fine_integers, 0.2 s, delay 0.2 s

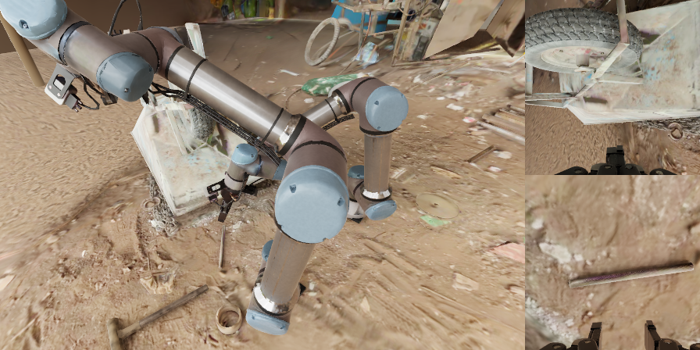R 300 268 166, 28 21 -94, -59 80 0, 40. L 428 458 668, 67 -42 -61, -58 20 -79, 1. Camera -299 685 874, 55 -59 -59, -74 -68 -1
30016,26820,16553,-8758,26612,1561,4034,42839,45778,66802,-13707,21159,-11289,83

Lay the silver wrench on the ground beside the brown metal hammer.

30976,8713,16938,-2939,27741,531,3994,42849,45794,66778,-13723,21140,-11287,25
